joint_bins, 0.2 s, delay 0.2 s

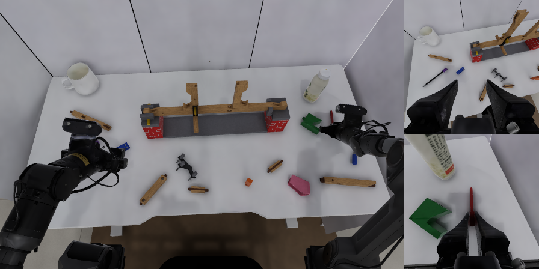R joints -18 117 -52 -38 -13 28, 428 -426 20, 63 -8 -77, -13 -99 0, 9. L joints -10 50 -45 0 50 0, 239 267 247, 60 -10 -80, -16 -99 0, 59. Camera -5 23 834, 44 2 -90, 1 -100 -2

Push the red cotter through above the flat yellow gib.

130 120 127 99 135 159 0 128 128 128 128 128 128 154
